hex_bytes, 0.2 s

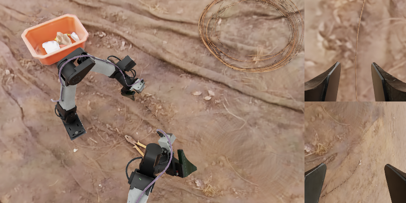R 134 1051 141, 84 44 32, 53 -80 -29, 87. L -88 1294 543, 61 69 -40, -50 -6 -86, 46. Camera 1381, 0 93 36, 100 0 0

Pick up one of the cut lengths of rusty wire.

83B7D68297C883D7AB0007877F38677FD81080E7CF
